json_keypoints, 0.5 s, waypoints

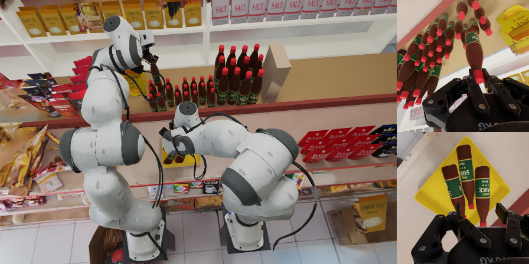R 385 44 149, 13 16 -98, 70 68 21, 68. L 692 144 385, 35 -24 -90, 57 83 0, 20. Camera -161 -16 1234, 47 -3 -88, -8 -100 -1
{"right": {"points": [369.4, 24.7, 266.6, 353.6, 14.4, 140.1, 415.7, 74.4, 158.3]}, "left": {"points": [649.9, 173.0, 493.1, 703.5, 160.6, 384.7, 681.1, 127.9, 384.6]}}

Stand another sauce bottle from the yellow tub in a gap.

{"right": {"points": [366.2, 77.8, 246.0, 355.4, 31.0, 127.7, 409.6, 99.9, 127.9]}, "left": {"points": [650.0, 173.1, 493.1, 698.0, 152.5, 384.6, 686.7, 136.0, 384.5]}}
